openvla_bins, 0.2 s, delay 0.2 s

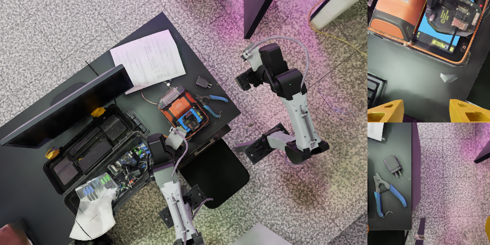R 240 -190 1149, -28 -28 92, 80 -60 6, 94. L -48 74 1244, 14 -37 92, 89 46 5, 37. Camera 1429, 0 -11 -99

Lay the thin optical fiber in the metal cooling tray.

128 128 128 128 128 128 255 132 125 135 130 128 141 73
